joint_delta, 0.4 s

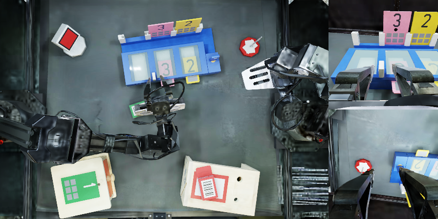R joints -28 -23 29 -1 82 -131, 117 -257 201, 3 0 -100, -25 97 -1, 39. L joints -9 47 -10 68 93 -133, 130 11 59, 96 13 -25, 14 -99 2, 29. Camera -1 1 853, 5 -2 -100, 0 -100 2

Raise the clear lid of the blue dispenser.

R500500500500500500501 L506510507503498495495
